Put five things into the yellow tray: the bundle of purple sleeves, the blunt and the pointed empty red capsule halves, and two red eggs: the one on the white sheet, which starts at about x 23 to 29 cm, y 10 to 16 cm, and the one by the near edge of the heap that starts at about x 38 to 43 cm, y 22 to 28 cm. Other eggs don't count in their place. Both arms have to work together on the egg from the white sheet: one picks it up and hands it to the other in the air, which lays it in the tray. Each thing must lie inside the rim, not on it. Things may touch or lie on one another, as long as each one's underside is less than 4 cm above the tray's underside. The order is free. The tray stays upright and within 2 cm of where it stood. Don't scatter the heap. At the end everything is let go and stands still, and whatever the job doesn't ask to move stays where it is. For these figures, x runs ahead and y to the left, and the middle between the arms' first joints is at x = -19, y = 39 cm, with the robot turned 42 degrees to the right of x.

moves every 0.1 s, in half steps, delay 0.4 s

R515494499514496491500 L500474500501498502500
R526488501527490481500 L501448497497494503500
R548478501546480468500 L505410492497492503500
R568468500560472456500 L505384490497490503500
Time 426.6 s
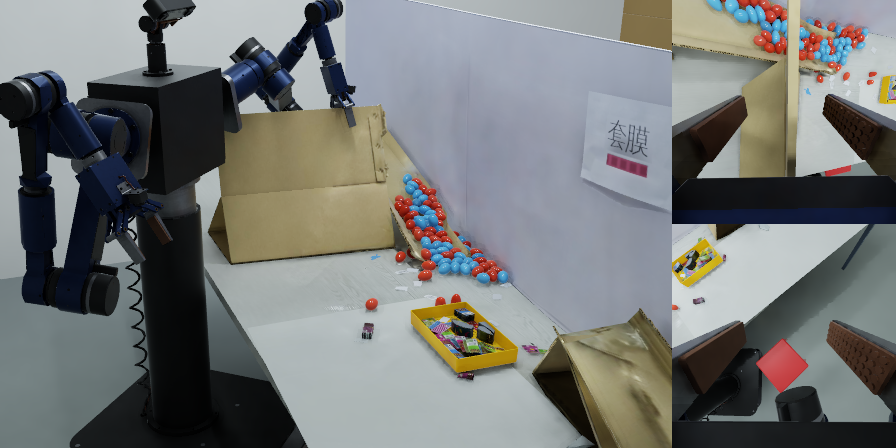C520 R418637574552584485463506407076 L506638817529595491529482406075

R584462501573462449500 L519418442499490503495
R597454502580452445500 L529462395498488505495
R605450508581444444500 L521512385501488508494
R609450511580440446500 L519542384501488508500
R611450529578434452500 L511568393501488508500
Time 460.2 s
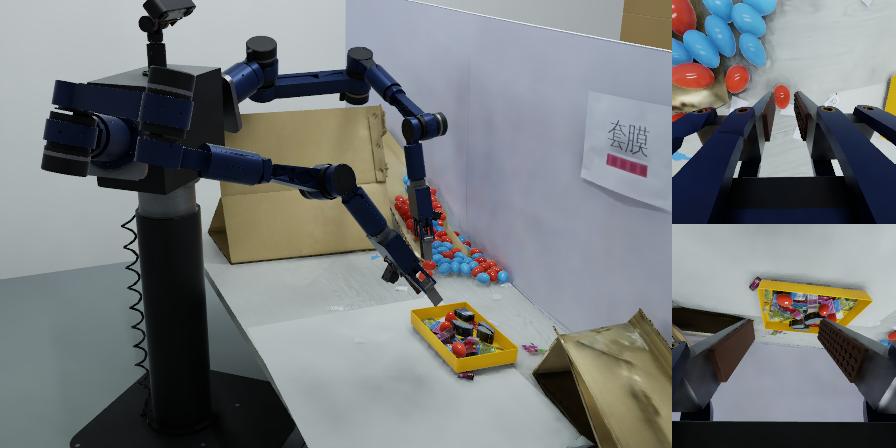C520 R545681625556581519461506592063 L556704736515598484517482403019

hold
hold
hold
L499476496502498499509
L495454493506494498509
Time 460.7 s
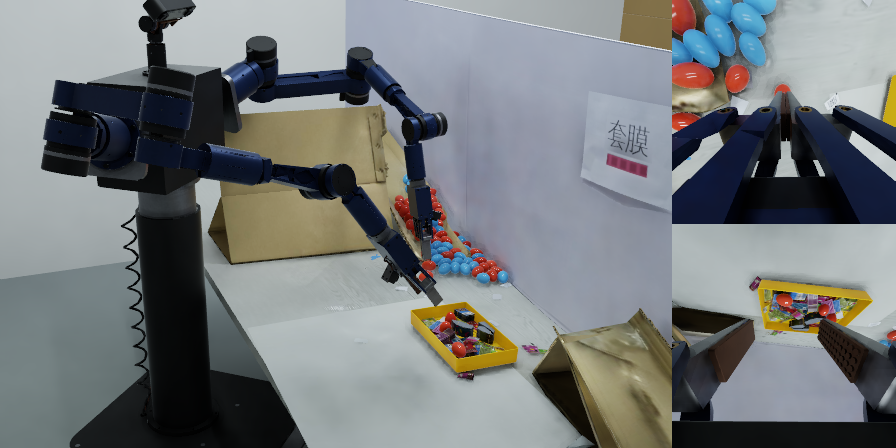C520 R545681625556581519461506592063 L556704736514598484517482403000

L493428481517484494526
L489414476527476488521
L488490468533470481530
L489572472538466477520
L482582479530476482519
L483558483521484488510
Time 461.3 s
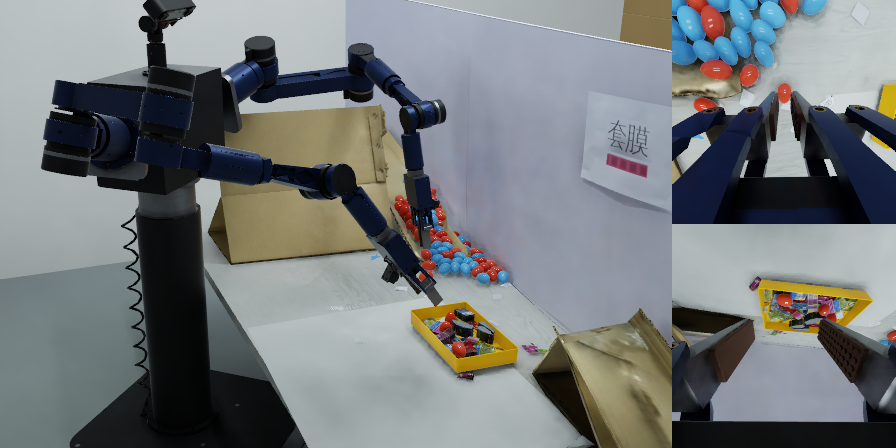C520 R545681625556581519461506592063 L554694736518598496528491404018

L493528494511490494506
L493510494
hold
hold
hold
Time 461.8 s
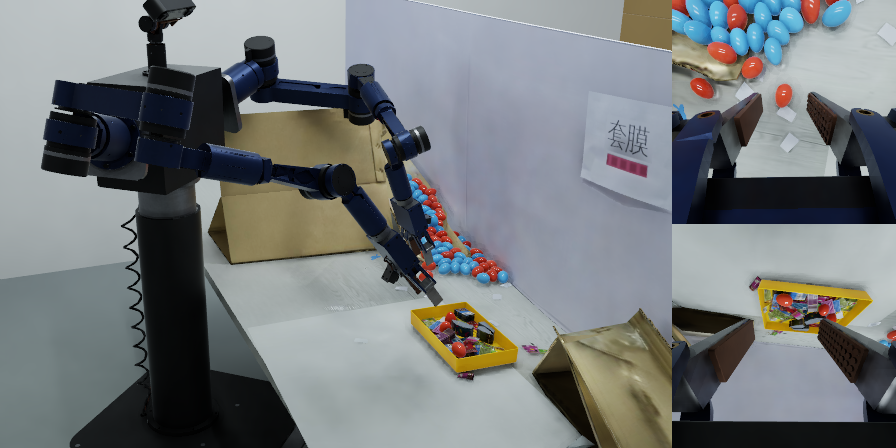C520 R545681625556581519461506592063 L552704731531592526549508413048

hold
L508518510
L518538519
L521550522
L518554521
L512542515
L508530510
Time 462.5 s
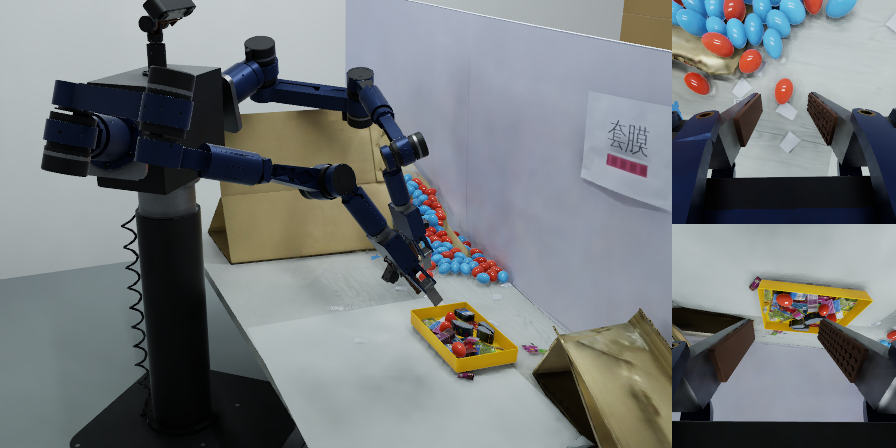C520 R545681625556581519461506592063 L553708731530591527550509414048

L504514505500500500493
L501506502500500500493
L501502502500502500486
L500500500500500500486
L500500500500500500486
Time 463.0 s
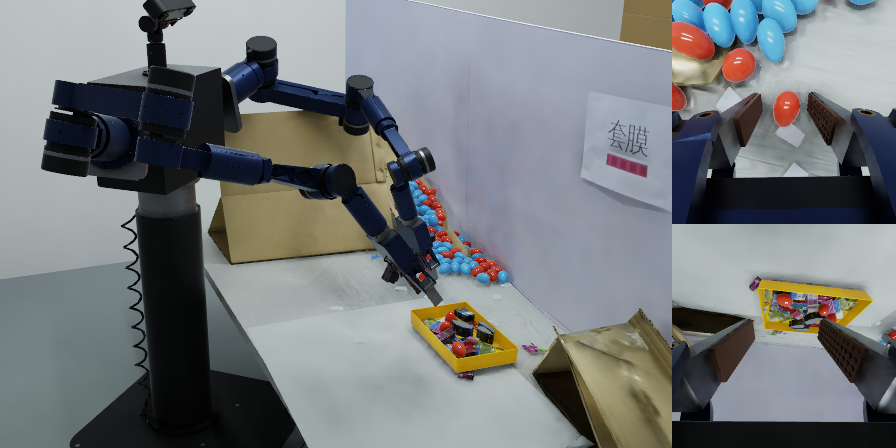C520 R545681625556581519461506592063 L557717736530591527550509414048

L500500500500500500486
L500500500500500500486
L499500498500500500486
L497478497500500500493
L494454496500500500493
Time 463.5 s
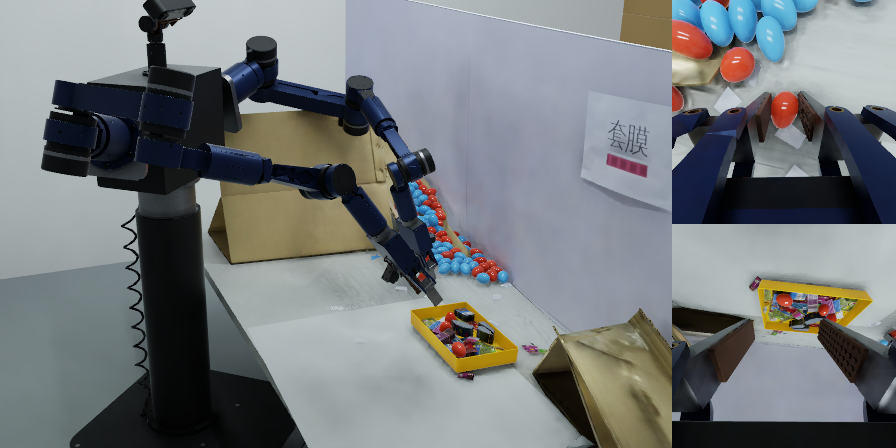C520 R545681625556581519461506592063 L557718736531591527550509414027

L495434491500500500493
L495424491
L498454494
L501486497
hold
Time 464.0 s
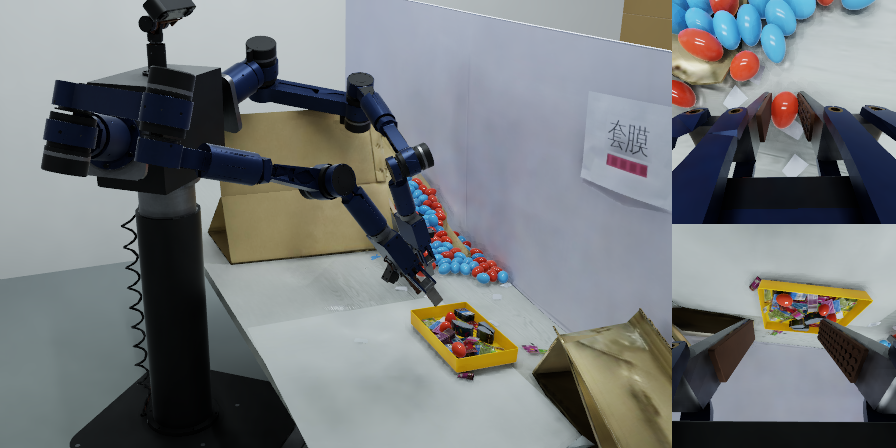C520 R545681625556581519461506592063 L556713735530591527550509414027

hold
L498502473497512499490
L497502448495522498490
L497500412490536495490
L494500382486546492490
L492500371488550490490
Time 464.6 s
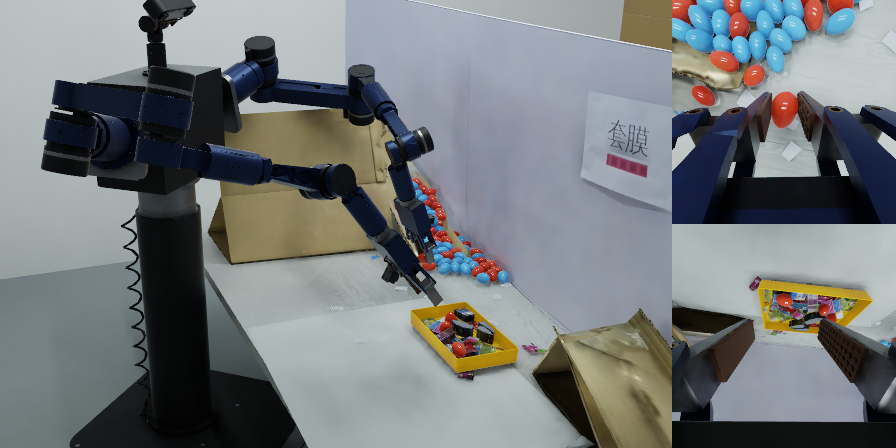C520 R545681625556581519461506592063 L556704733531591526549509413027

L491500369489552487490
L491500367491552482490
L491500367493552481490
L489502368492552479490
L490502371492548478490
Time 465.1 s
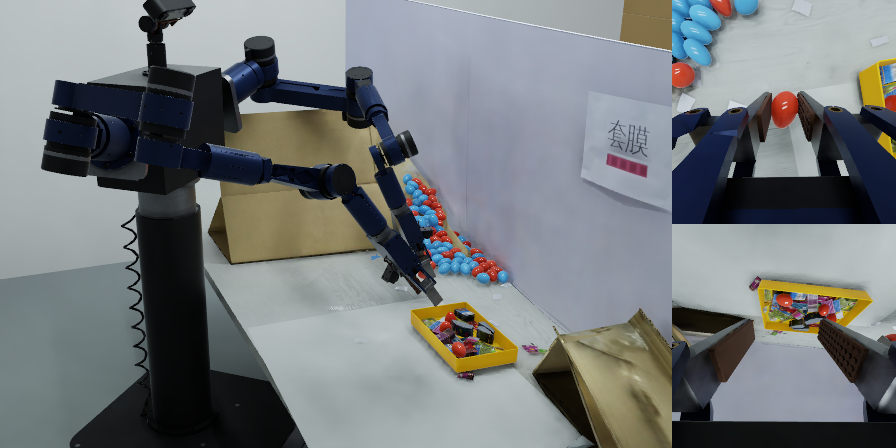C520 R545681625556581519461506592063 L555705703544590500507496400027

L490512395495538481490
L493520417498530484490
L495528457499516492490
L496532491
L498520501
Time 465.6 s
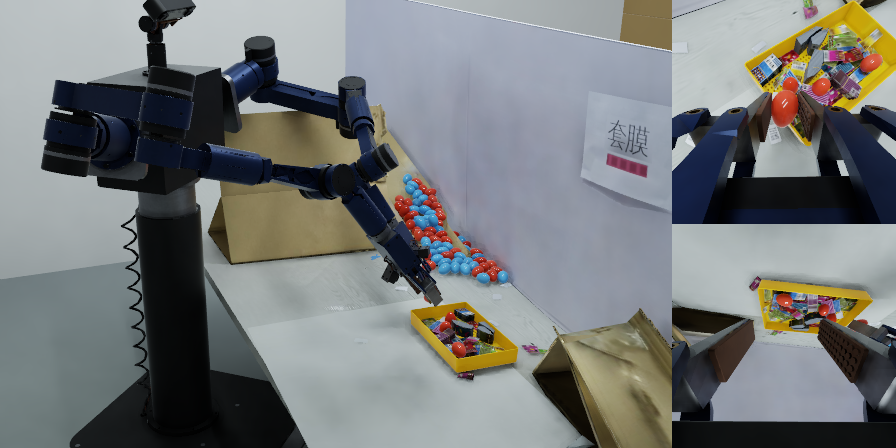C520 R545681625556581519461506592063 L554704671554580473465492407027

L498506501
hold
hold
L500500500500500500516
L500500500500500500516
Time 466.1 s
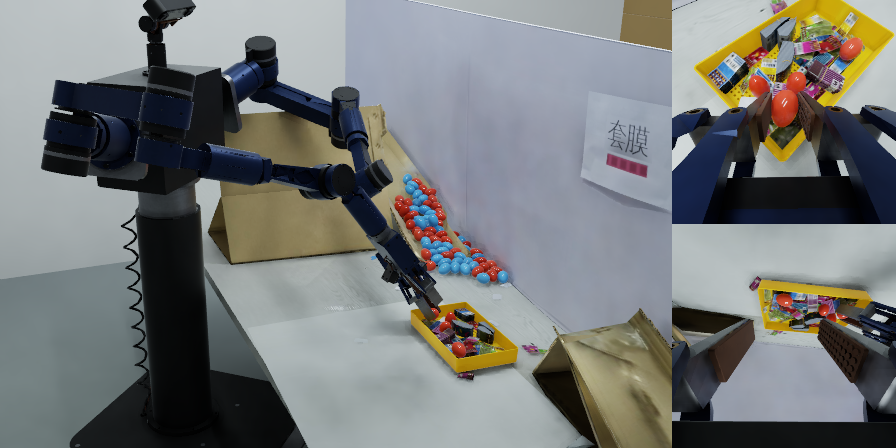C520 R545681625556581519461506592063 L552710663555577467455494411027

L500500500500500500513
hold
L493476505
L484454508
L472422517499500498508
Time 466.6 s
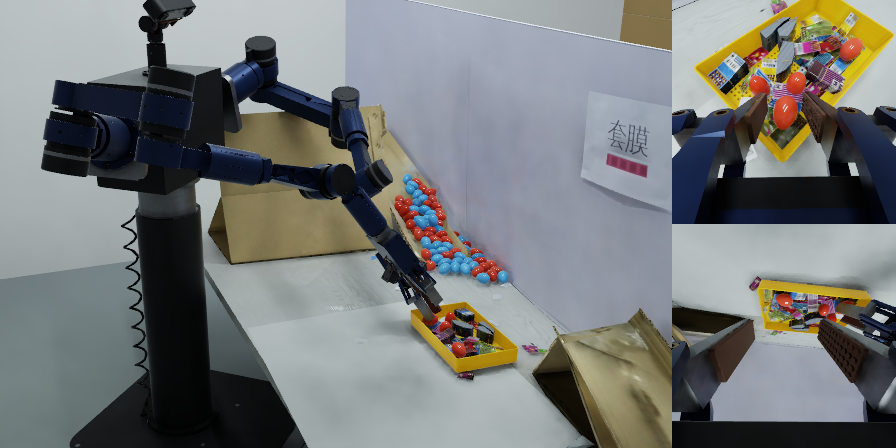C520 R545681625556581519461506592063 L552710663555577467455494411039

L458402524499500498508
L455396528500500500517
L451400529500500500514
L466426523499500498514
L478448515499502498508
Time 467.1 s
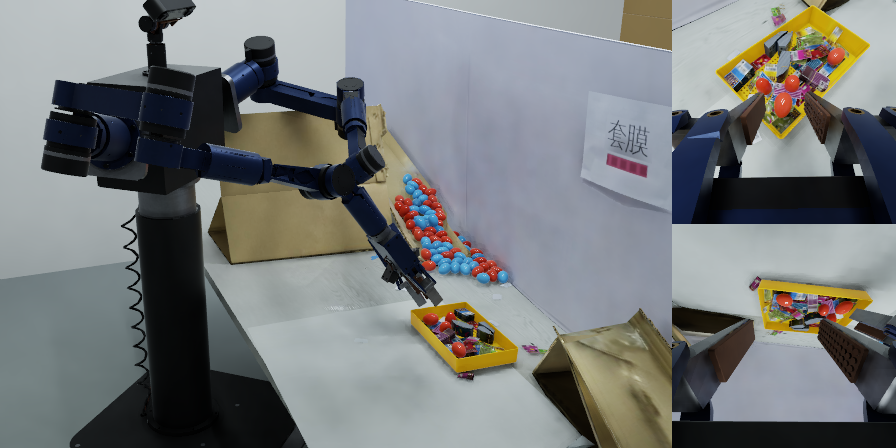C520 R545681625556581519461506592063 L547699666555577467456494411044

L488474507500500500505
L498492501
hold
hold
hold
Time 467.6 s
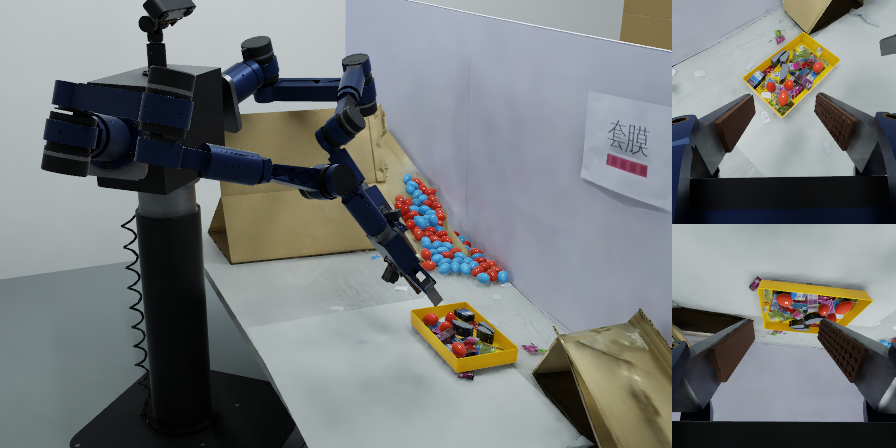C520 R545681625556581519461506592063 L537680672555577467455494411062

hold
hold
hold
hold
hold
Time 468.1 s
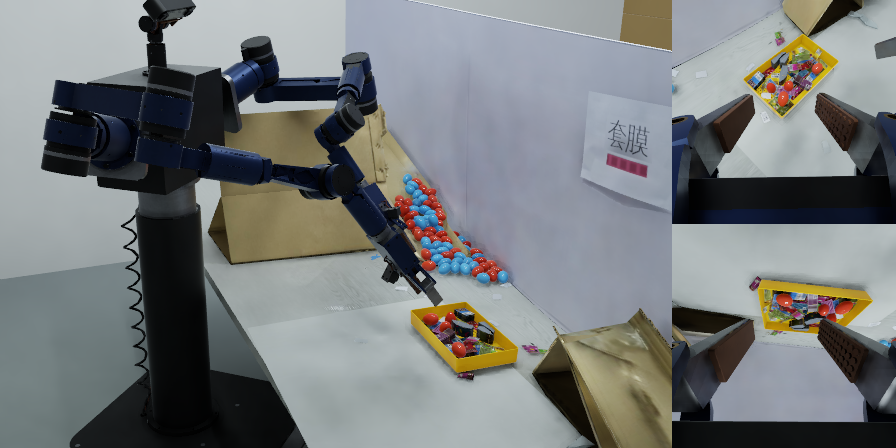C520 R545681625556581519461506592063 L537679672555576467456494411063

hold
hold
hold
hold
hold
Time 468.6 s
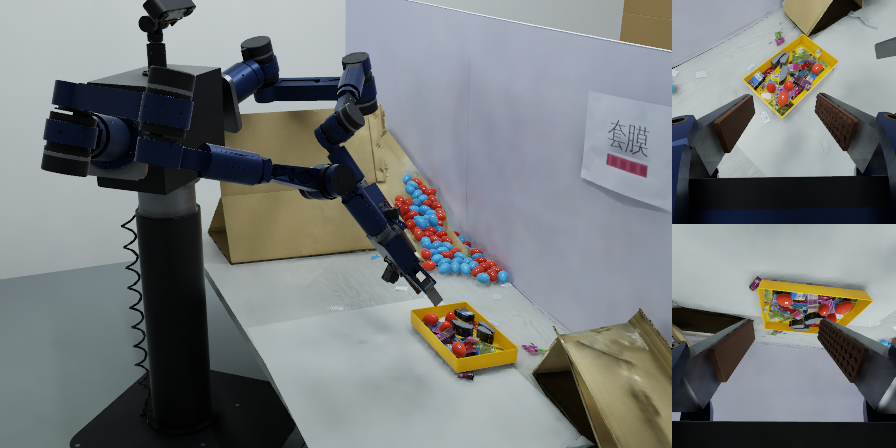C520 R545681625556581519461506592063 L537679672555576467456494411063

done
